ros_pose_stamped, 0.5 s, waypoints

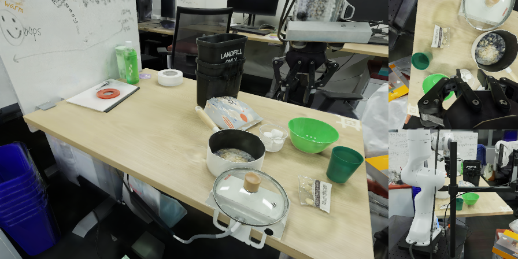R 500 -3 236, -5 -2 -100, 80 60 -5, 42. Camera 255 516 465, 65 -53 -54, -62 -79 4
pose: {position: {x: 0.4997, y: -0.0034, z: 0.2364}, orientation: {x: -0.446, y: -0.895, z: 0.020, w: 0.018}}
gripper: {position: 0.0423}

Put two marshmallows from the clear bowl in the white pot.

pose: {position: {x: 0.5805, y: -0.0860, z: 0.1169}, orientation: {x: -0.712, y: -0.702, z: 0.000, w: 0.001}}
gripper: {position: 0.0433}
